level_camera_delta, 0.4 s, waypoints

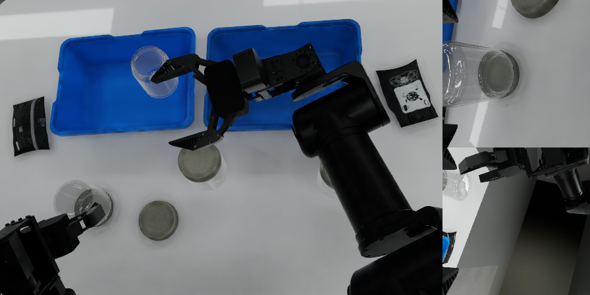R -212 584 249, -97 8 -22, -24 -28 93, 100. L -406 736 123, -15 87 48, -96 0 -30, 100. Camera 841, -15 94 31, 99 16 0

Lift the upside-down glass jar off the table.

R500500500500500500500 L489549533500500500499
